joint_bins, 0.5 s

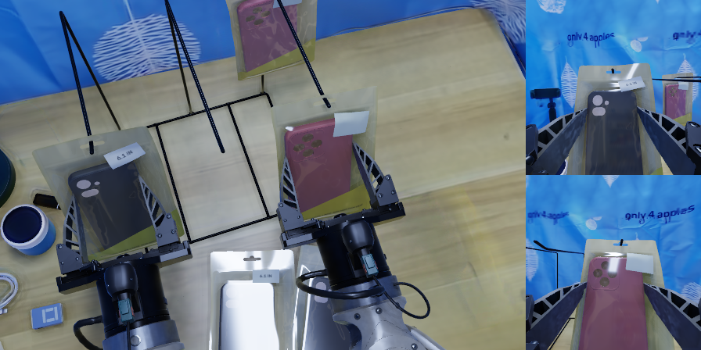R joints -111 -64 52 -115 1 -15 -38, 386 -71 228, 98 12 16, 12 -99 0, 78. L joints 118 -57 -57 -123 -4 -11 53, 371 173 233, 98 16 10, 16 -99 1, 72. Camera 103 37 859, 39 -6 -92, -14 -99 0

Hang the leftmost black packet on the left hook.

170 108 129 188 129 86 144 116 96 115 126 169 130 104 119 99
